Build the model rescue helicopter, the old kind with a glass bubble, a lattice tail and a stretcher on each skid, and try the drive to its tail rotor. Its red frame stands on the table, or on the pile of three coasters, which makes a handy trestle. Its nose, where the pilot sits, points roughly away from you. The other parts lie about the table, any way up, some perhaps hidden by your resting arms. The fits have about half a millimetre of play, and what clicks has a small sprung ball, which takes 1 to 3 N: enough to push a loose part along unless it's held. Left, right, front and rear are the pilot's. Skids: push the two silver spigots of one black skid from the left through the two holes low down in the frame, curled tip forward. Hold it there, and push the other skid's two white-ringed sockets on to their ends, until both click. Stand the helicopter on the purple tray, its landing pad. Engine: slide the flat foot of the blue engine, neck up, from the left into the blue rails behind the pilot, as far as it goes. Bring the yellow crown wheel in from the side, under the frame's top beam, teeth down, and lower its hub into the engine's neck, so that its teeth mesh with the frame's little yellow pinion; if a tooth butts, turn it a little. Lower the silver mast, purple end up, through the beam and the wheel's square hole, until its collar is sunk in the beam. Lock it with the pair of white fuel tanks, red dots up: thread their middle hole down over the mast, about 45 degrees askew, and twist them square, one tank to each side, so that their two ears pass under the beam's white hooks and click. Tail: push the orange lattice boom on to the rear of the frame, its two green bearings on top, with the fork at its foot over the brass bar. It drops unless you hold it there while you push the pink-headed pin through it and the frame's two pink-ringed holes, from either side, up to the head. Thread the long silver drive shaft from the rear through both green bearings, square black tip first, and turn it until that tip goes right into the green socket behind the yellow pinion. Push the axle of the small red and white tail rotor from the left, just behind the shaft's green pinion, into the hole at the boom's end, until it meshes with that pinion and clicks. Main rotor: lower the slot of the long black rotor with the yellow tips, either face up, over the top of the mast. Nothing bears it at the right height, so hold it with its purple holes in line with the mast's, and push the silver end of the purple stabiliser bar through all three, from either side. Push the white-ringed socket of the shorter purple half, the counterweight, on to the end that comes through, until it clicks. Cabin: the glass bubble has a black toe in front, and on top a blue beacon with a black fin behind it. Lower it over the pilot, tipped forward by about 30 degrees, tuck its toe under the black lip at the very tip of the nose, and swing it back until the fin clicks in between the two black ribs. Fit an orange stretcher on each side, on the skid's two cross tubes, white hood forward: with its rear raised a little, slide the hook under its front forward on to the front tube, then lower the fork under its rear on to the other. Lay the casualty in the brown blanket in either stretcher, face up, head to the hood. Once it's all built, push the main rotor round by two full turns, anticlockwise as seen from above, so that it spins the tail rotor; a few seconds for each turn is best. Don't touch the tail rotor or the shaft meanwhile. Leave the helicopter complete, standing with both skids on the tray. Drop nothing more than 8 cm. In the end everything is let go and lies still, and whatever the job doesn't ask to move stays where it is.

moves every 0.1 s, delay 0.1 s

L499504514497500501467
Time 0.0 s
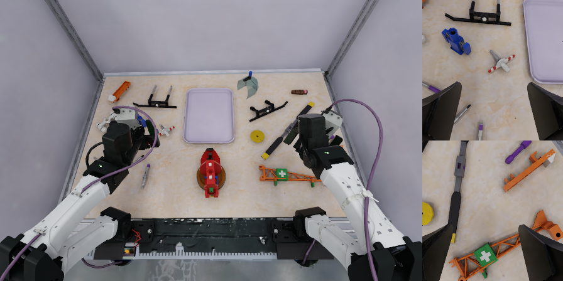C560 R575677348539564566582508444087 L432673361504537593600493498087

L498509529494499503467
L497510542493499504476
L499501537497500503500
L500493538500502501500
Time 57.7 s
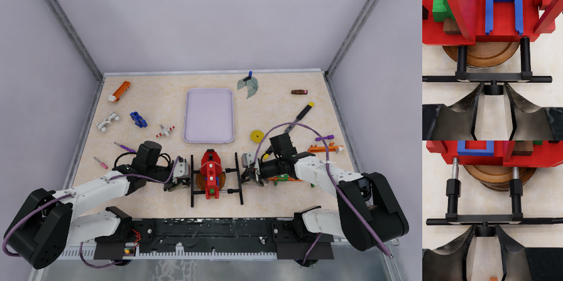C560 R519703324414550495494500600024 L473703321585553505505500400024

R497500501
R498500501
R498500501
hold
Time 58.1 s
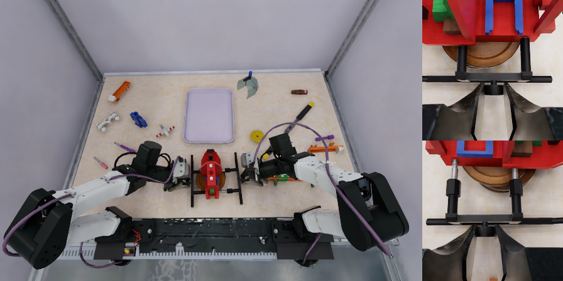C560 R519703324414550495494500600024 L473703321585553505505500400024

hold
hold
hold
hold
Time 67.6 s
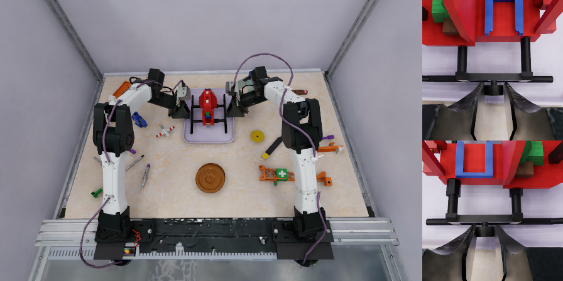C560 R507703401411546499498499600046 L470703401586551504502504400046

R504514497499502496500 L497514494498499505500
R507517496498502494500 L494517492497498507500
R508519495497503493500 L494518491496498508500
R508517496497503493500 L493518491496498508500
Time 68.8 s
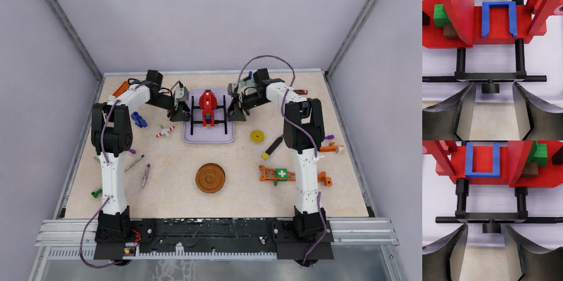C560 R510704398412547498498501600048 L467704398586551502501502400048

R506496506502501497500 L491499503501499504500
R506496506502501497500 L492498504501499504500
R505496505502501497500 L492498504501499504500
R505495506503501497500 L493497504501499504500
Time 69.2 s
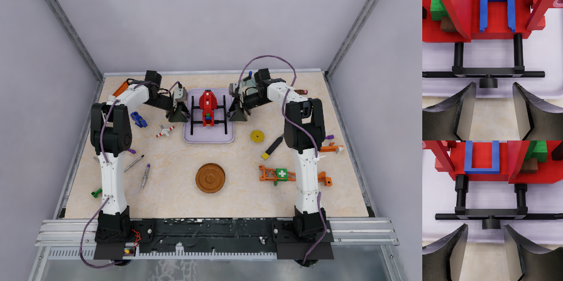C560 R511704398412548498498501600048 L466704398585553502501501400048

R504494507503501498500 L494497505502499502500
R503494506 L496499503
R501494505 L498499502
R500497502
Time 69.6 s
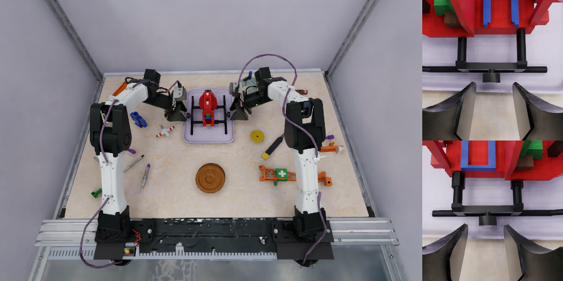C560 R512704400413550499499500600048 L465704399584554503502502400048

R499498500
R499498500 L502499500
R499498500
R499498499
R499498499
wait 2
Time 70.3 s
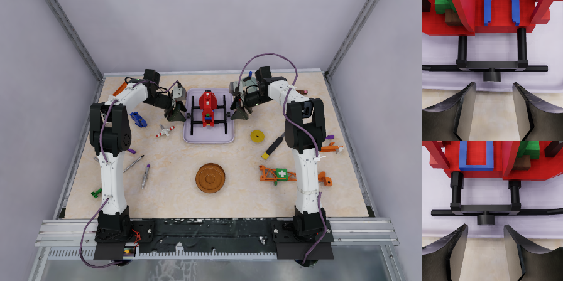C560 R512703400413550500499499600048 L464704399584554503502502400048

hold
R499502498
R499502498
R499502499
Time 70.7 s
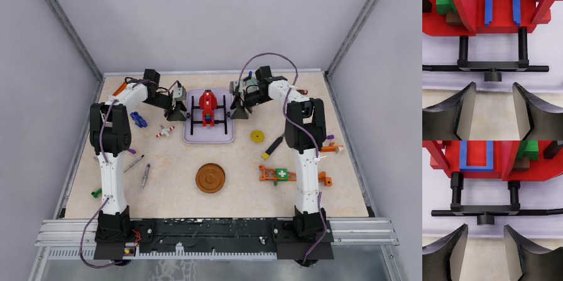C560 R512703400413550500499499600048 L464704399584554504502503400048

R499502498
R499502498
R499502499
R500502499
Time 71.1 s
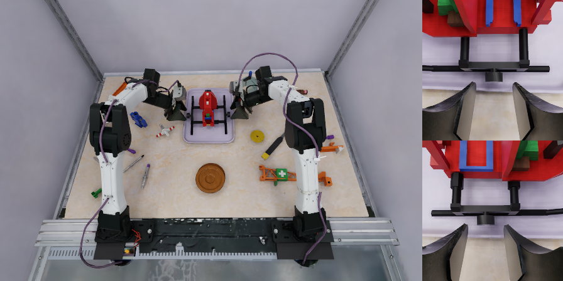C560 R512703400413550500499499600048 L464703399584554504502504400048

R500502499
R499502499
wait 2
R504497500 L497496500
R507492500 L494493499
R512484500 L490487499
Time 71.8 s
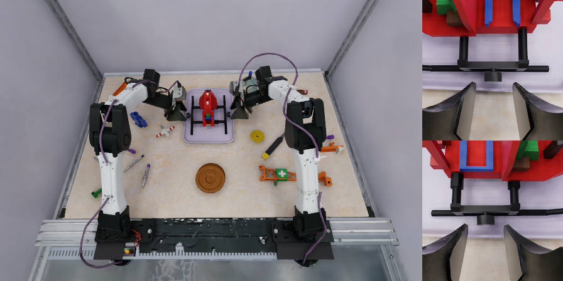C560 R512703400413550500499499600048 L464704399584554504502503400048

R518475503 L487482499
R519473507502502499500 L483476500
R518475507503503497500 L483471501
R511480507504505494496 L488476500
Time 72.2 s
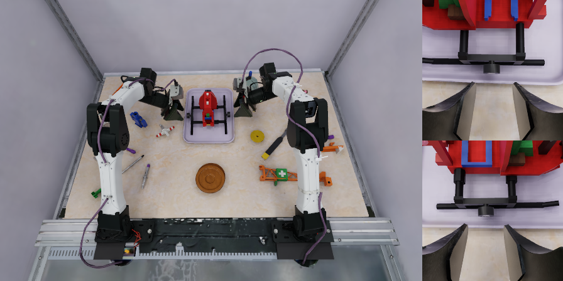C560 R516699400414550500500500600048 L461701399584555504503502400048

R506482508506506490500 L494483499
R507483513508511486500 L499490497
R509487516508515484500 L501494498
R508491517509519483500 L501494499
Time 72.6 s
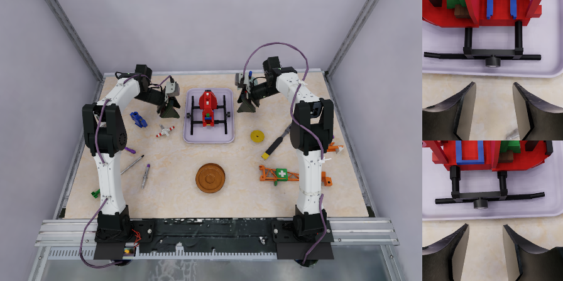C560 R520693402418557507506496600045 L458697399583555504503502400048

R507493521510522484500 L501494500
R508494523511525486500 L501494501
R510491527513527488500 L500496501
R511489529515529491500
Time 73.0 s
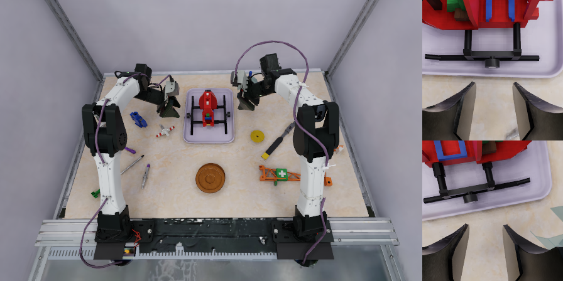C560 R521691404429567524522488597045 L459696399584554504502503400048

R511487530516530493500
R511485531517530497500 L499502500
R510482532519530499500 L499502500
R510481532519530502500 L499502500
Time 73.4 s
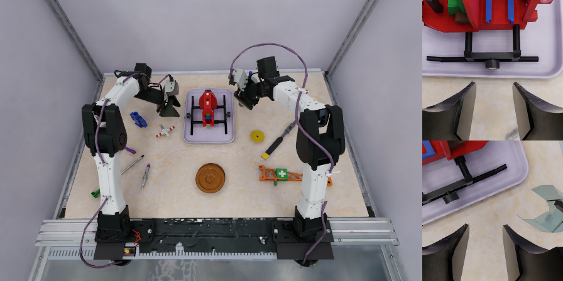C560 R524689408443568546542476588045 L459695399584554503502503400048

R510479531520531503500 L499502500
R509477530521530506500 L499502500
R510475529521530508500 L500502500
R510473529522530510500
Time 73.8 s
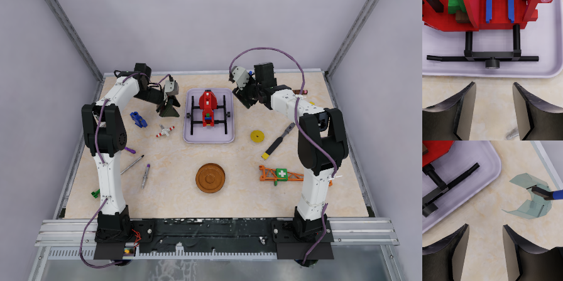C560 R526688412456561566562467572045 L458695399584554504502503400048

R510471529523530511500
R510470527523529513500
R510469525523528515500
R510468523523527516500
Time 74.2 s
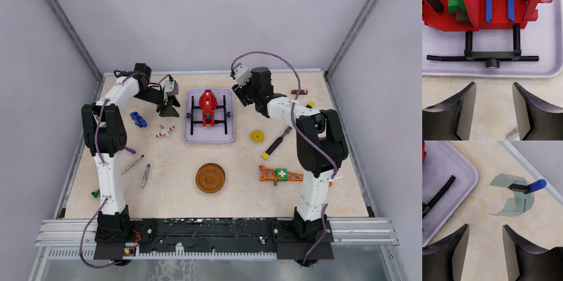C560 R527686417469549581578464551045 L458695399584554504502503400048

R511468522523527517500
R510471520523526519500
R510474519523525520500
R511479518522524520500
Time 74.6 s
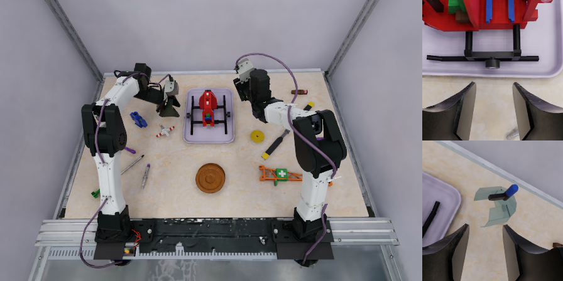C560 R529680421482532593591469529045 L458695399584554504502503400048

R511485517521524521500
R511492515519523521500
R511495513518523522500
R513493513516520519500
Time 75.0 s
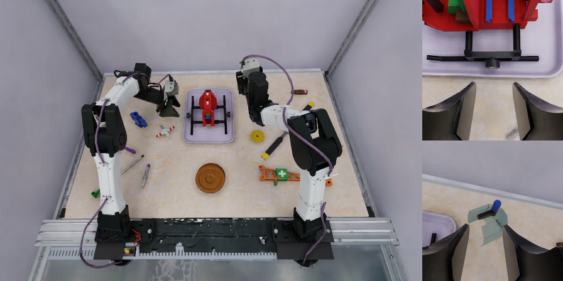C560 R530675426495514599598482508045 L458695399584554504502503400048

R515490514514518517500
R515487515512515514500
R512488516511512510500
R510490516510509508500
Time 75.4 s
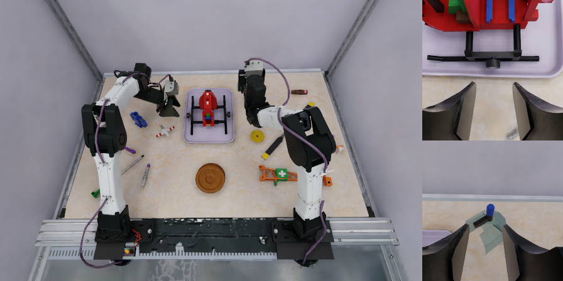C560 R533675428506507600600494495045 L458695399584554504502504400048

R508496515508507506500
R507500514506506504500
R507501514506505504500
R508500515506505504500
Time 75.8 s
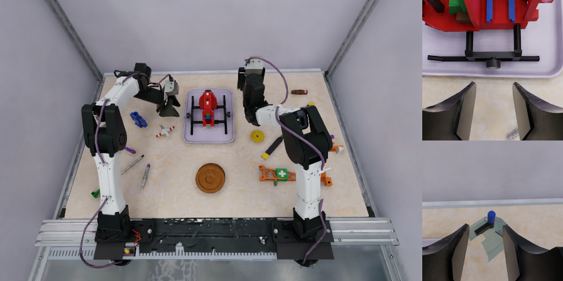C560 R532674431507504600600497493045 L458695399584554504502504400048

R509499512506505504500
R509497510506505503500
R508495508506505503500
R507495508506505503500
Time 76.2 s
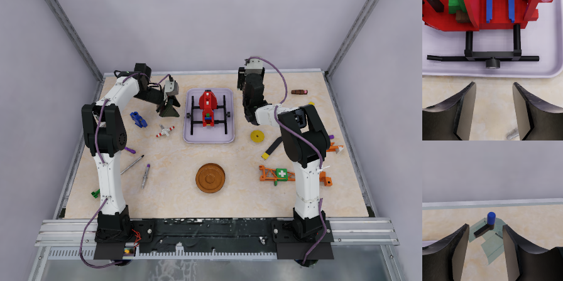C560 R532676432508504600600497492045 L458695399584554504502504400048

R507495508505505503500
R507495508505505503500
R507496506505504503500
R507497503504504503500
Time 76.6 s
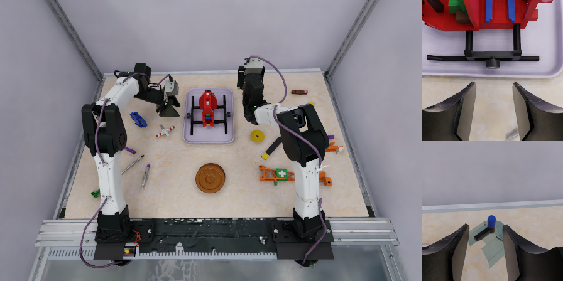C560 R533675433509502600600498491045 L458695399584554504502503400048

R505497502503502502500
R502497501
hold
hold
